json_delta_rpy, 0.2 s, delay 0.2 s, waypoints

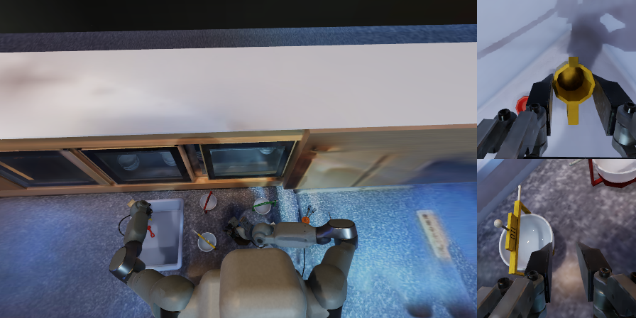R 335 97 183, 26 63 -74, 76 -60 -25, 22. L 464 601 49, 14 21 -97, 80 -60 -1, 31. Camera 37 43 1508, 50 -3 -87, -5 -100 1

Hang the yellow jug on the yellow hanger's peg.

{"right": {"position": {"x": -0.3, "y": 0.0, "z": -0.3}}, "left": {"position": {"x": -2.9, "y": -52.3, "z": 42.2}, "rotation": {"roll": -1.2, "pitch": 3.7, "yaw": -15.5}, "grip": 0.00}}
